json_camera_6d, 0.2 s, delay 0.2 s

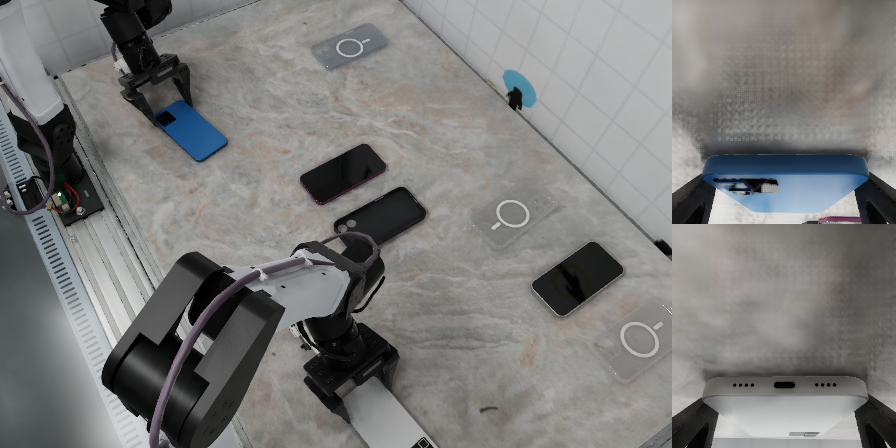R 40 242 814, 32 79 52, 78 -53 33, 71. L -307 -211 1095, 35 78 53, 73 -57 37, 72. Camera 832, 0 -53 -85
{"right": {"position": [0.040, 0.242, 0.814], "rotation": [-0.541, -0.299, 0.786, 0.779, -0.530, 0.335], "gripper": 0.071}, "left": {"position": [-0.307, -0.211, 1.095], "rotation": [-0.588, -0.257, 0.767, 0.731, -0.574, 0.368], "gripper": 0.072}}

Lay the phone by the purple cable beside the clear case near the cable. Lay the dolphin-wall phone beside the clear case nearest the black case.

{"right": {"position": [0.041, 0.207, 0.780], "rotation": [-0.511, -0.423, 0.748, 0.820, -0.501, 0.277], "gripper": 0.068}, "left": {"position": [-0.300, -0.247, 1.069], "rotation": [-0.551, -0.414, 0.725, 0.779, -0.566, 0.269], "gripper": 0.069}}
